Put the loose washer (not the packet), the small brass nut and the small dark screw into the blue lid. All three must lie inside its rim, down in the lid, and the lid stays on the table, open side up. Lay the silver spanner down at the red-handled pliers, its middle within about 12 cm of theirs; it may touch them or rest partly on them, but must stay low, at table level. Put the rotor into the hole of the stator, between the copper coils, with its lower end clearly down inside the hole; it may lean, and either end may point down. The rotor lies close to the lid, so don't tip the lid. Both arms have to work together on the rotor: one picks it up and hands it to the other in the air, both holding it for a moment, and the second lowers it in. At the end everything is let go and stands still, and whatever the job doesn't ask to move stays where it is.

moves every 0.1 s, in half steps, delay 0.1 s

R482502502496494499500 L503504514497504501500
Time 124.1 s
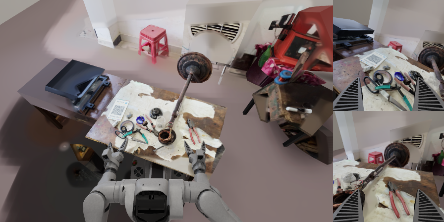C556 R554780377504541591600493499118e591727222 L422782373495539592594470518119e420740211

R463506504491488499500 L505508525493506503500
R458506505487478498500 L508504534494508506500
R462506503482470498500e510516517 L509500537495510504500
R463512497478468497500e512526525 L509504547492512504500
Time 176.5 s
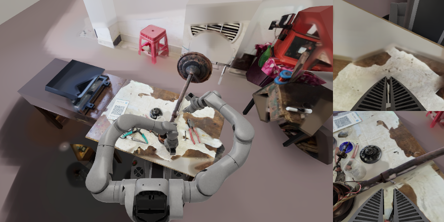C556 R540788444472590533568494573021e598698342 L516830377503600498400503491005e451690360

L501456503
L501444503
L501462503
L502486501
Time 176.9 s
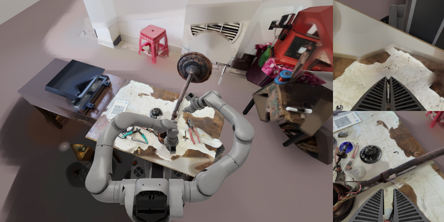C556 R540788444472590533568494573021e598698342 L516823377503600498400503491005e450686360

L501496498
L501496498
L501496498
L502496497
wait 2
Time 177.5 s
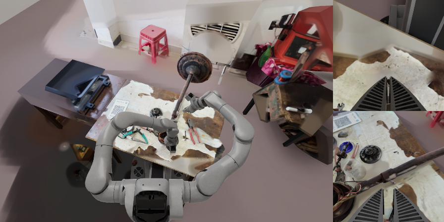C556 R540788444472590533568494573021e598698342 L516822377503600498400503491005e449685360

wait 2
L488492499501492498500
L475484498502482497500
L456474504503470495500
L442466511503464495500
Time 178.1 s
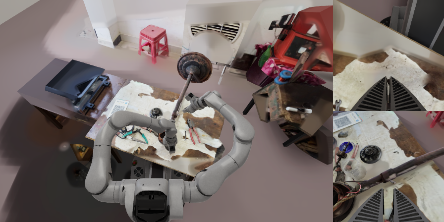C556 R540788444472590533568494573021e598698342 L513820376505600499402504483005e445682360

L438466521503460495500
L439470526504460493500
L437476532504460493500
L437478537504460493500
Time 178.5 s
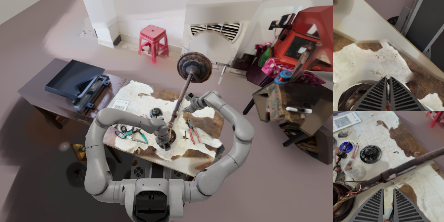C556 R540788444472590533568494573021e598698342 L501814379509600502410509458005e431676359

L440480542504458493500
L441482545503458495500
L442484547503460495500e433508489
L443488549504460493500e434512487
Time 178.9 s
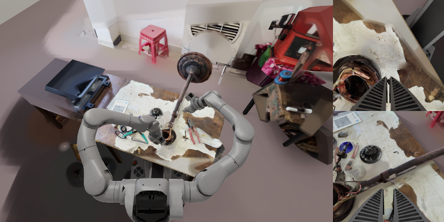C556 R540788444472590533568494573021e598698342 L487809388512599508428514432005e416673357

L444492547504458493500
L445494550503460495500
L447496554503460495500
L449498557504460493500
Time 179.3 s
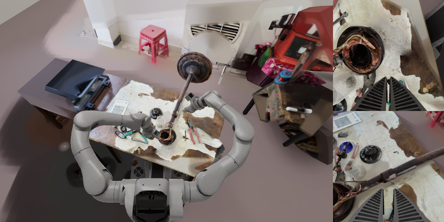C556 R540788444472590533568494573021e598698342 L477807396513598513447518417005e407675354

L448500559504458493500
L448502559503458495500
L449504557503458495500
L453508555503460495500e472536495
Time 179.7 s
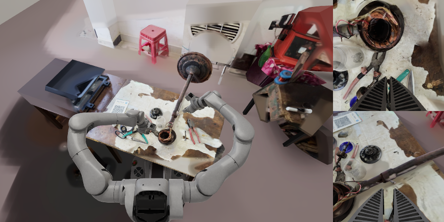C556 R540788444472590533568494573021e598698342 L468806407513597519473522406005e401678353

L453512555503460495500e475540498
L450520553502458494500
L450522556501460496500
L451522559501460496500
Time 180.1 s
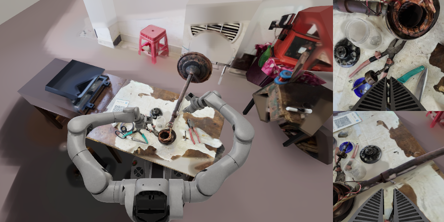C556 R540788444472590533568494573021e598698342 L460807418511596524501525403005e397684352

L467518535501474498500
L469520532501476498500
L468522544502468497500
L460532555503460495500
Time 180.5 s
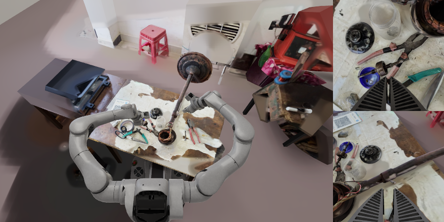C556 R540788444472590533568494573021e598698342 L453810427509596528522525406005e397689353

L460540552501460496500
L471532529498476499500
L478536526499492502500
L482538534
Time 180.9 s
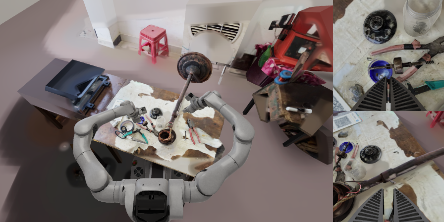C556 R540788444472590533568494573021e598698342 L447815436506595531542525413005e399695355

L481540535500498500500
L490528522
L490526515
L493526514
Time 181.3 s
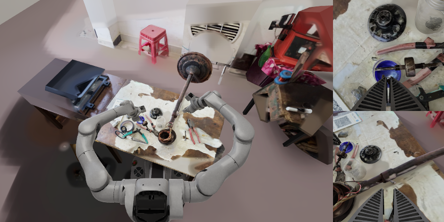C556 R540788444472590533568494573021e598698342 L445820442506595531543525414005e402698357

L493524510
L497522505
L497520505
L495518504
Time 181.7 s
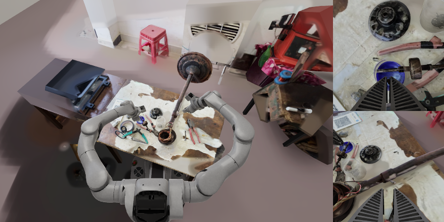C556 R540788444472590533568494573021e598698342 L444824444506595531544525414005e405700358

L496514499
L496514499
L496516502
L496516502
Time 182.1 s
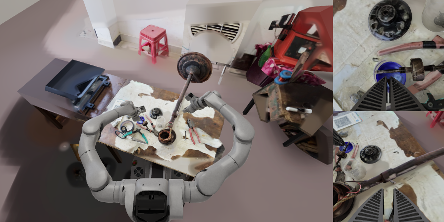C556 R540788444472590533568494573021e598698342 L444825445506595531544525414005e406701359

L496516502
L496512499499500502516
L497508498499500502516
L497506498501500503511
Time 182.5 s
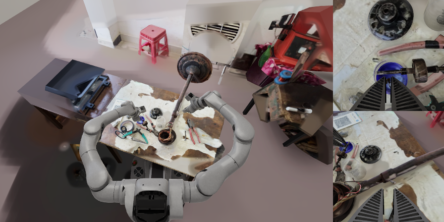C556 R540788444472590533568494573021e598698342 L444827446506595531544525414014e407702359

L495506497
L495506497
L497504498
L496502499
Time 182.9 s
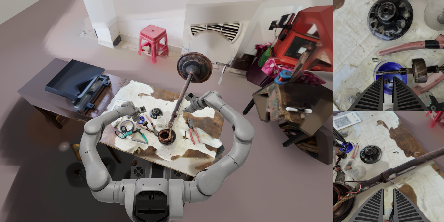C556 R540788444472590533568494573021e598698342 L444828445505595531543526414020e407702359

L496502499
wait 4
L501496498499508502500
L499494497499516504500
L506482499498526506500
L508478498497532508500
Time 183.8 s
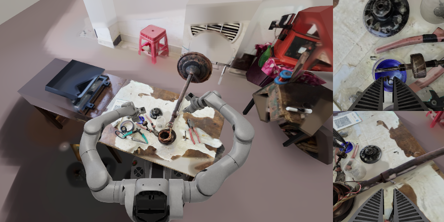C556 R540788444472590533568494573021e598698342 L443828445504595530536526410020e408701359

L512474501498536511500
L513474499498538511500
L516474498496538509507
L517474497496538509507
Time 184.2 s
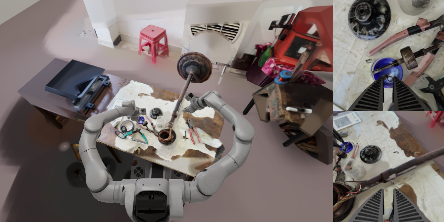C556 R540788444472590533568494573021e598698342 L443825444503597526510526404022e410697360

L514476497499536509510
L515478496499536509507e504486501
L517480492496538509511
L518484491495538511508
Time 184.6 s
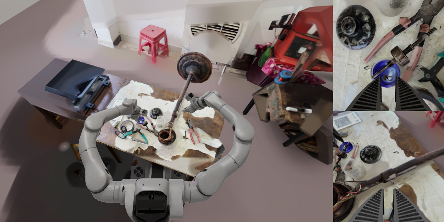C556 R540788444472590533568494573021e598698342 L446821443502597523483523404033e412693360

L514484493497536512511
L516484494498538511507
L516486494498538511510
L516488494498536511508
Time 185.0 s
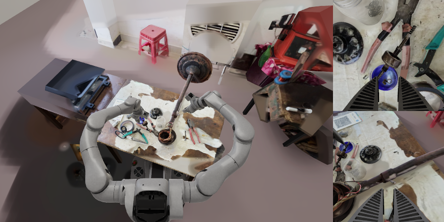C556 R540788444472590533568494573021e598698342 L449819442500598521456519412045e416691361

L517488492495536511511
L517490492495536511507
L518490495497538512507
L517492492497538512500
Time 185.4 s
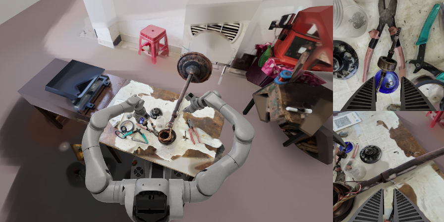C556 R540788444472590533568494573021e598698342 L452818440497598518434512426057e420690362

L517492492497536512500
L517492492498536511500
L516492494498524506500
L513494495498510503500
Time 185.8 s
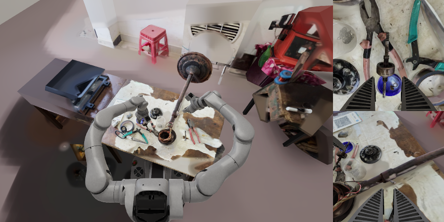C556 R540788444472590533568494573021e598698342 L456817439494598518417505444060e425689362

L509496497501504503500
L511496495
L511496495499504502500
L512496496
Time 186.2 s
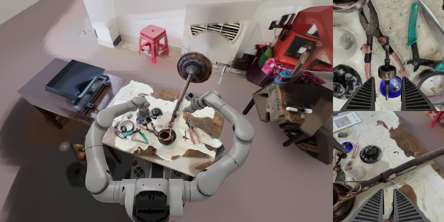C556 R540788444472590533568494573021e598698342 L459817438493598518415504447060e426689362

L508496498
L504498498
Le508492498
Le508492498
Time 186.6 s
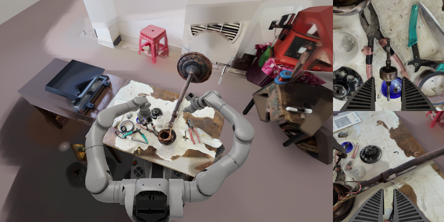C556 R540788444472590533568494573021e598698342 L460817437493598517415503448060e428688363

L504492505
L505494503
hold
hold
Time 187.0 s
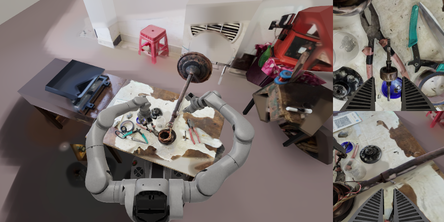C556 R540788444472590533568494573021e598698342 L460817437493598517415503448060e428688363

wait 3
L499514497500502500500
L502526497
L502532497
L502532497
L499526497
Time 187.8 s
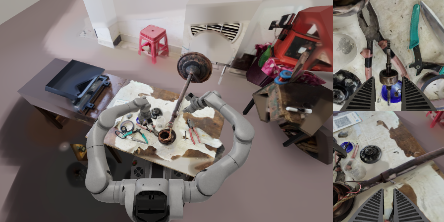C556 R540788444472590533568494573021e598698342 L460821437493598517414503449060e429690363

L501522498
L500516500
L500512500
L499506502
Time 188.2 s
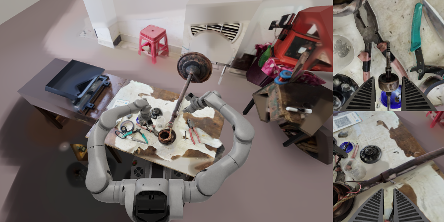C556 R540788444472590533568494573021e598698342 L461824436493598517414503449060e430692363

L499504502
L498504503502500501460
L499504502502500501460
L500502500500500500460
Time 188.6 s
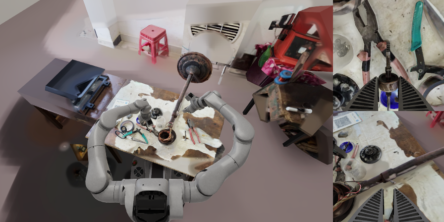C556 R540788444472590533568494573021e598698342 L460824436493598517414503449045e430692363

L501502498500500500460
L501500498500500500460
L501484498
L501466498
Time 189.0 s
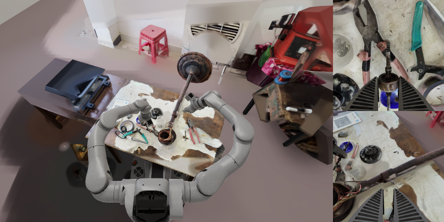C556 R540788444472590533568494573021e598698342 L461824436493598517414503449045e430691363

L499438502
L501420503
L502444504
L502476504
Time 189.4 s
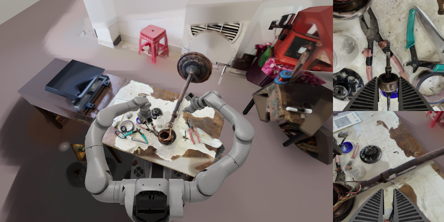C556 R540788444472590533568494573021e598698342 L460814436493598517414503449045e428686362

L501496498
L501496498
L503496499
L503496499
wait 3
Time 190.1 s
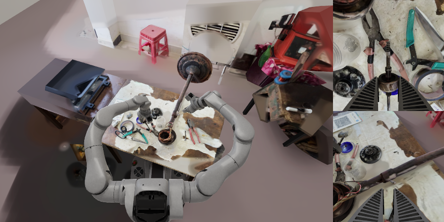C556 R540788444472590533568494573021e599698341 L460812436493598518414503449045e427684361

hold
R485496487504498505500 L507478497499496494490
R470494477505496511500 L513454492499490487490
R458490469507496514507 L520438492500486483490
R456488468507496514507 L522434488498482482490
R460490470505498513500 L521444490498484484490
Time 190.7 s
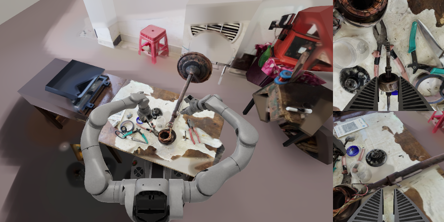C556 R534786440466587536566495575024e603700337 L464803434501599516419510443045e421679360

R454488469506496516505 L514462493499482480490
R443488459508496520505 L512478493498480477490
R455490467506496516500 L504488501500484483490e471492490
R456490465506496516506 L507488500500484483490
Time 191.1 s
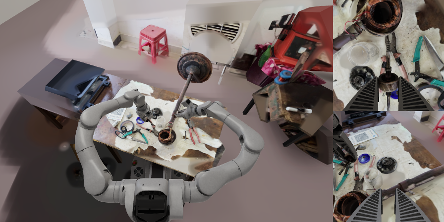C556 R524784433455581539564499576029e608703330 L467797431513598515428519433045e413676357

R446486461507496519506 L511486498497482479490
R456490465504496515500 L507490497498484482490
R456492465506496516506e515528467 L508490498498482482490
R448490460508496517505e515532460 L513490495498480477490
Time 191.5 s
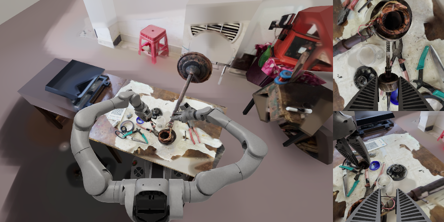C556 R514781427446573541562502579034e611707324 L469794430524596515439526425045e407675354

R460500463505498513500 L508492498500484483490
R457500466506496516506 L509494494498482482490
R447494467509496518506 L519490493498478474490
R445502468506496516506 L516492491496476471490
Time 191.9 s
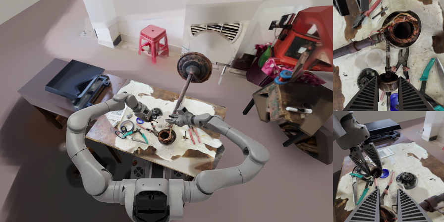C556 R504779420437564543559505580039e613712318 L472792429535592517454533418045e400676351

R447506474505496513500 L516492491496476471490
R454516493503498507500 L512496493497480479490
R457524503 L509498494498484484490
R459528511 L504500498499490490490e478518490
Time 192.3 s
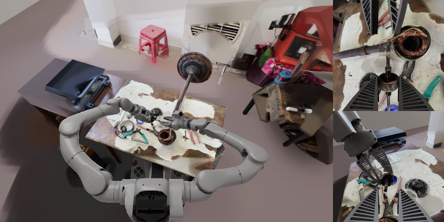C556 R494780417431558544557507582042e613714317 L475791427548585521472538412045e391679347

R465528513 L500502500e487514494
R471524511 L497506501
R480518508 L498506499
R484514506
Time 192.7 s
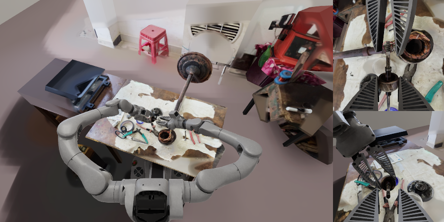C556 R488785420431558543557507582042e610716324 L475790427550583523477538411045e389681346

R487512505
R487512505
R489510505
R492508504
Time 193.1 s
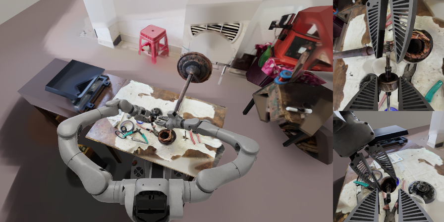C556 R486787421431558543557507582043e608716327 L475791426550584523476538411045e389681346

R492508504
R491508506
R492506504
R495504504
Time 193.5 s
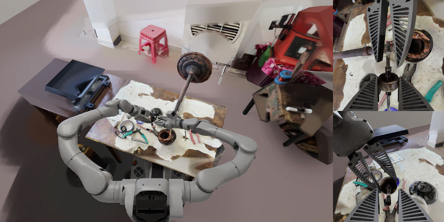C556 R484788422431558543557507582043e607717328 L475791426550584523476538411045e389681346

R498502503
hold
hold
hold
R499500502500500500460
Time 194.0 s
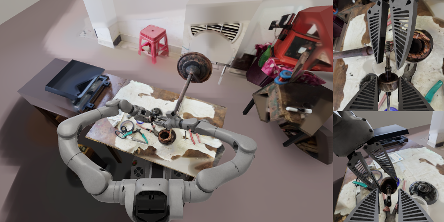C556 R484788422431558543557507582043e607717329 L475791426550584523476538411045e389681346

R500500500500500500460
R500500500500500500476
R500500500500500500489
R498500499500500500489
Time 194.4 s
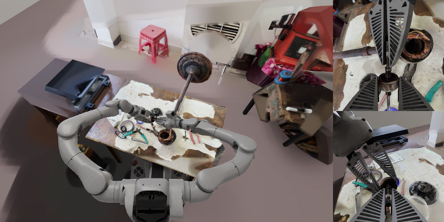C556 R484789422431558543557507582012e607717329 L475791426550584523476538411045e389681346

R500500500500500500489
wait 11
L500500500500500500532
L500500500500500500532
L500500500500500500529
L500500500500500500506
